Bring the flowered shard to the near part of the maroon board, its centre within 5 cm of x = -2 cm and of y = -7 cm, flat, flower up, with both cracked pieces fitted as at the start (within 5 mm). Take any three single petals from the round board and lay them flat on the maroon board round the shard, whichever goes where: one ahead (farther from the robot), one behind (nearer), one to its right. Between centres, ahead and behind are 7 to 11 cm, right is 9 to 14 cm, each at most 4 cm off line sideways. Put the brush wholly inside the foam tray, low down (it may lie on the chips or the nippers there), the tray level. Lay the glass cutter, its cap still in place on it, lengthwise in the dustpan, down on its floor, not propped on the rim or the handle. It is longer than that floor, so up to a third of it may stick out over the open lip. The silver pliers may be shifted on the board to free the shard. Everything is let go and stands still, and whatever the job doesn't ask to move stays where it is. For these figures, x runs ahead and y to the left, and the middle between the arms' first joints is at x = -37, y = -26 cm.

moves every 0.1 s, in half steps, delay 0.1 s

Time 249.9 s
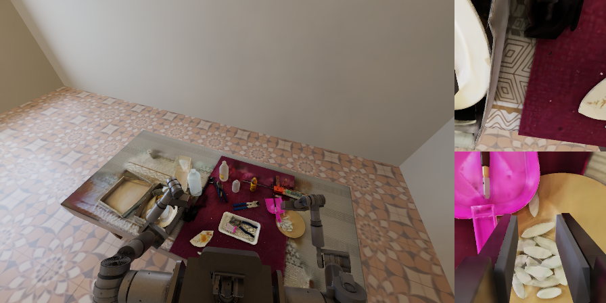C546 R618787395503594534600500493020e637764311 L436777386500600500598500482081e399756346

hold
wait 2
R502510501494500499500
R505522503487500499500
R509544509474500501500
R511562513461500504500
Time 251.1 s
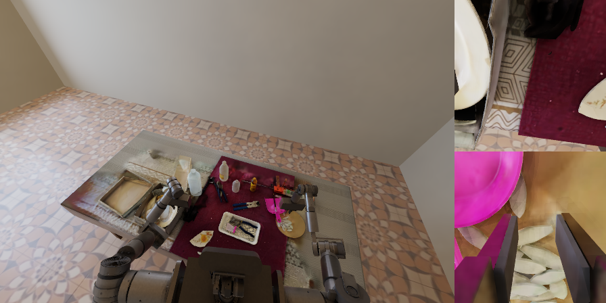C546 R621806397501600501600500492020e632755323 L436776386500600500598500482081e399756346

R498506499
hold
hold
R500482500500498500500
R500462500
R499462497501462498500
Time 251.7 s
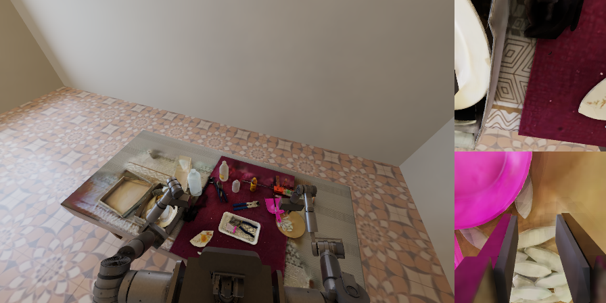C546 R620806397501600500600499493020e631755323 L436776386500600500598500482081e399756346

R497470496501428498500
R502480492500416500500
R503486490500410500500
R504488489501410498500e516496495
R503488490501408498500e514498496
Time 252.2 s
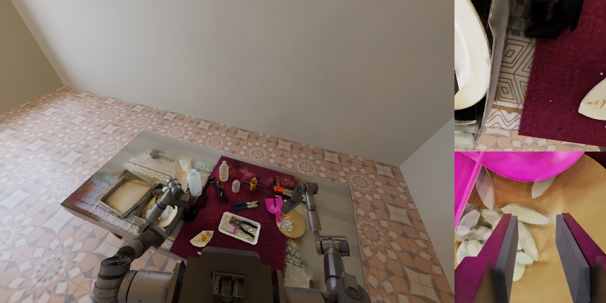C546 R619799395501600501573499568020e637752323 L436776386500600500598500482081e399756346

R499488490500408500500
R501488489500408500500
R503488490501408498500
R503488490501408498500
R510510494500430500500
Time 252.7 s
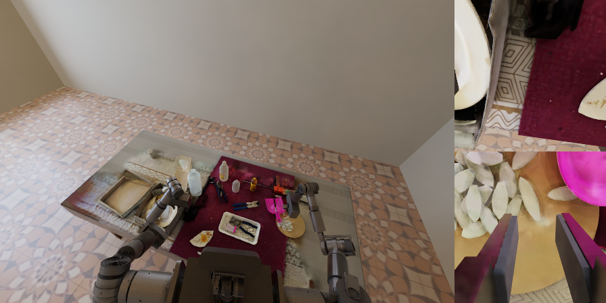C546 R618797392500600500500500600020e642751322 L436776386500600500598500482081e399756346

R519532499500452500500e503514486
R519546499500476500500e494524483
R512550500
R508530498
R504508497
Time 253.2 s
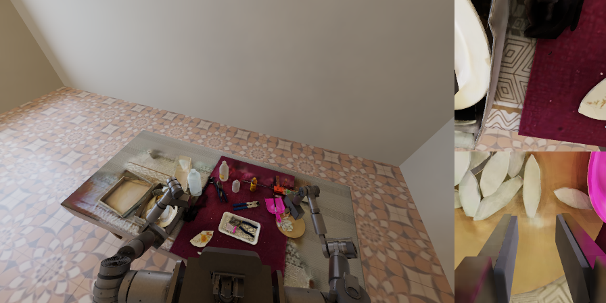C546 R622804392500600501470499595020e644752320 L436776386500600500598500482081e399756346

hold
hold
R510514503
R522528506
R525538505498498499500
R525542505
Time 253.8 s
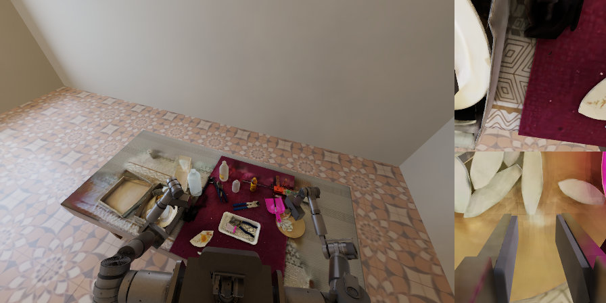C546 R625810393500600501469499595020e644753319 L436776386500600500598500482081e399756346

R507530499
R492518493
R490508497e487512495
R497502498e488510498
R496500500
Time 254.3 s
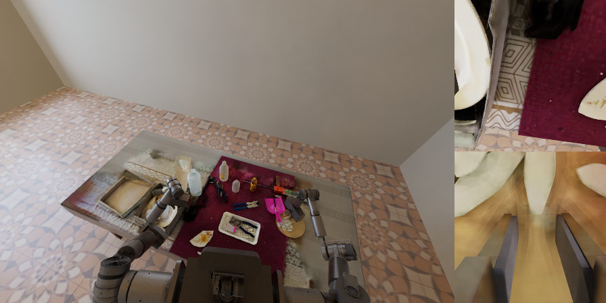C546 R626814393500600500469500595020e643755318 L436776386500600500598500482081e399756346

hold
hold
hold
R490500497
R480500495
R484502496
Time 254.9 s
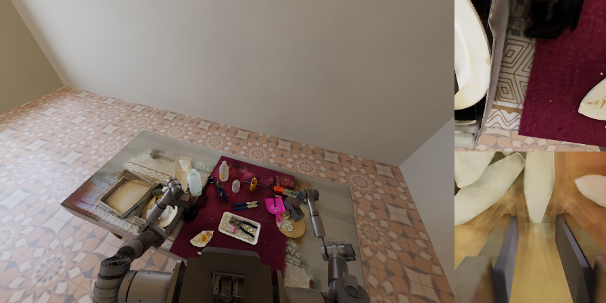C546 R625814393500600500469500595020e642755317 L436776386500600500598500482081e399756346

R494504499
R500504500500500500488
R500500500500500500488
hold
hold
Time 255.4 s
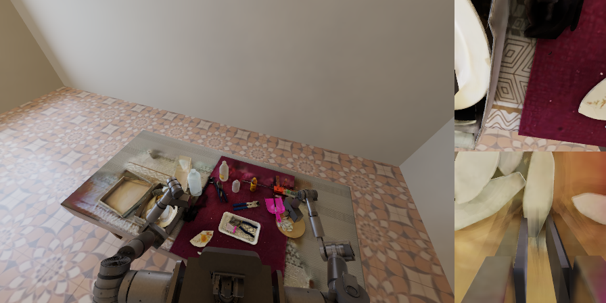C546 R623815392500600500469500595010e642756317 L436776386500600500598500482081e399756346

hold
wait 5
R496486500
R492472498
R489450496
R486434492
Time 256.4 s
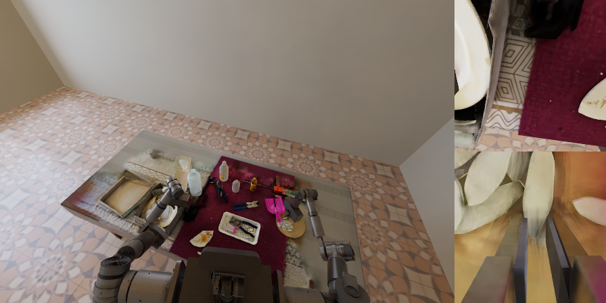C546 R622810391500600499469501595010e641757317 L436776386500600500598500482081e399756346

R455452461503510499500
R427476427503518499500
R410496403500518500500
R403500399499518502500e451558456
R401500399499518502500e444556457
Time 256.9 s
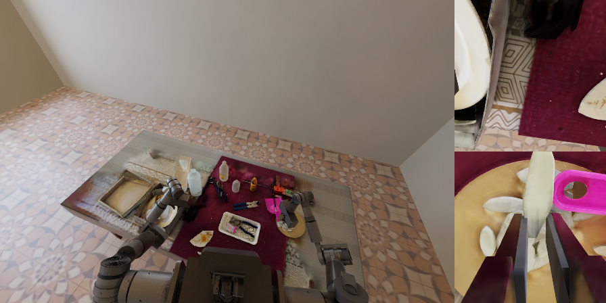C546 R604802373501600501484500599010e636763312 L436776386500600500598500482081e399756346

R398500397499520502500
R398500399500520500500
R397500401502518501500
R393500412501518503500
R392502423499518502500e428524480
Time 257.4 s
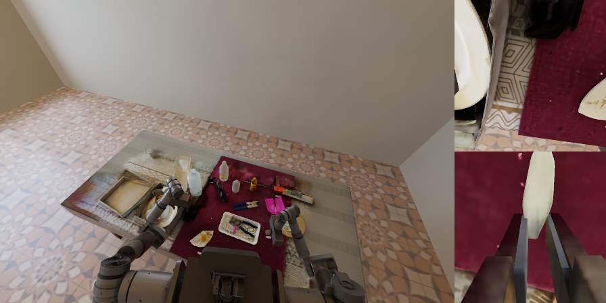C546 R579801348501600501506499600010e619774303 L436776386500600500598500482081e399756346

R385502443499516502500e424514492
R383502459500514500500
R375504478499514502500
R370506491501512503500
R367508508501512503500
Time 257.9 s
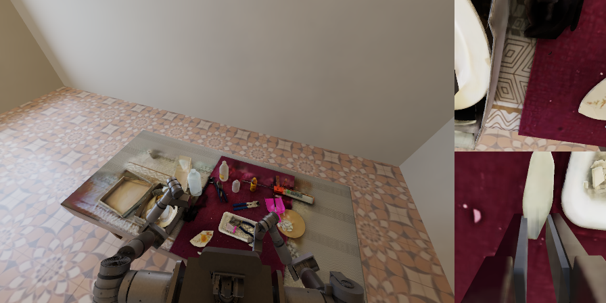C546 R552802340501600501521499598010e599776302 L436776386500600500598500482081e399756346

R364508522499512502500e406470528
R361508532500512500500e407458535
R364506538500510500500
R382512530500508500500
R402518523500506500500
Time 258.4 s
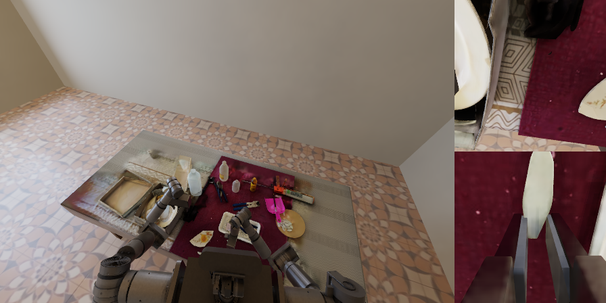C546 R518806347500600501533499594010e576769306 L436776386500600500598500482081e399756346

R437536515e469476515
R464550507e496490511
R487540507
R494526503
R497512501
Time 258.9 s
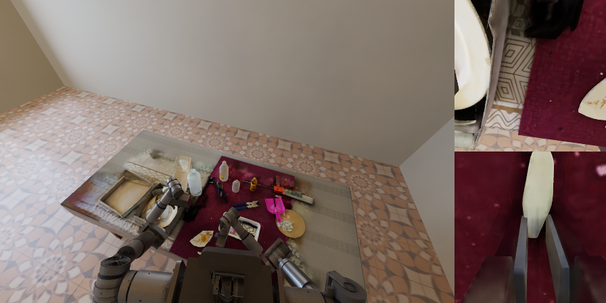C546 R506816351500600501535499594010e568764308 L436776386500600500598500482081e399756346

hold
hold
hold
R500500500500500500516
R500500500500500500516
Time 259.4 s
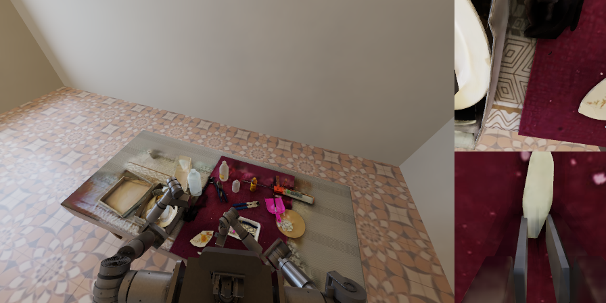C546 R505816351500600501535499594015e568764308 L436776386500600500598500482081e399756346

R500500500500500500506
hold
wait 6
R500482500
R500460500
R516436509500504500500
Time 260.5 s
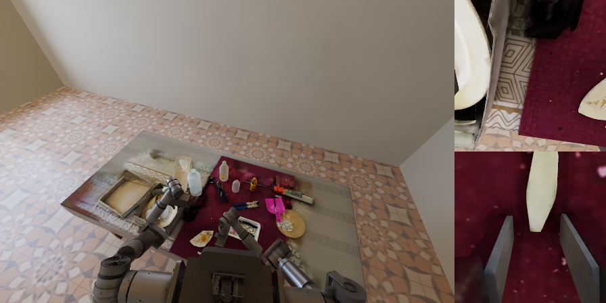C546 R506813350500600501535499594025e570764310 L436776386500600500598500482081e399756346

R532418516502506501500
R575442533502512501500e561494543
R613474548502520501500e597508540
R638492557503524499500
R639494555502524501500
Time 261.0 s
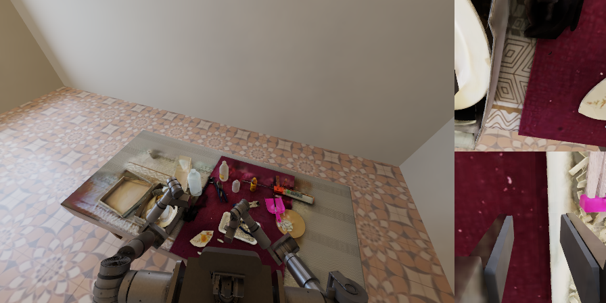C546 R523801357499600501544499590025e580763317 L436776386500600500598500482081e399756346

R640496553502522501500
R639496551502522501500
R640496549502524501500
R639494551502524501500
R639494551500524500500
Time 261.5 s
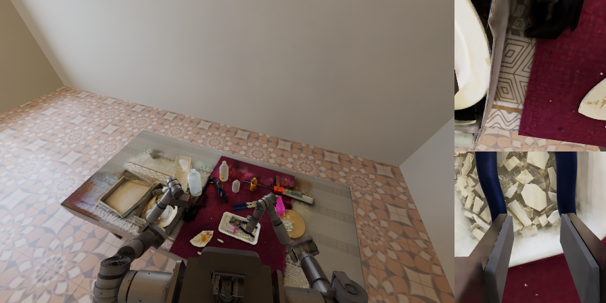C546 R558799370498600503562499579025e604765319 L436776386500600500598500482081e399756346

R639494551500524500500
R639494551502524501500
R640494549502522501500
R640492549502522501500
R640492549502524501500
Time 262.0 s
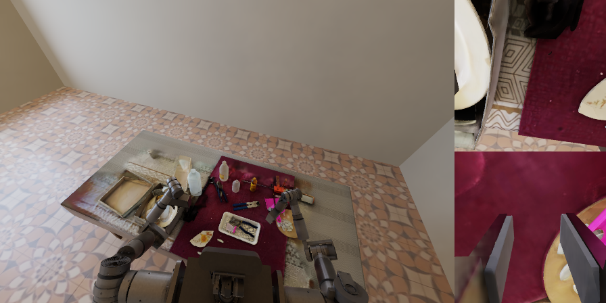C546 R593798382498600504576499565025e624761319 L436776386500600500598500482081e399756346

R638492548500524500500
R638492548500524500500
R594516541502518501500
R551540531500512500500
R512548516
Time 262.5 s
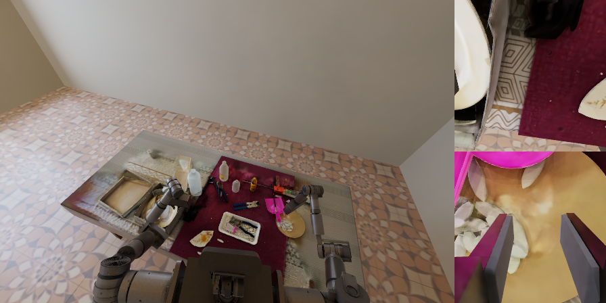C546 R623799395498600506587499550025e638755320 L436776386500600500598500482081e399756346

R492546507
R489526503
R495508497
hold
hold
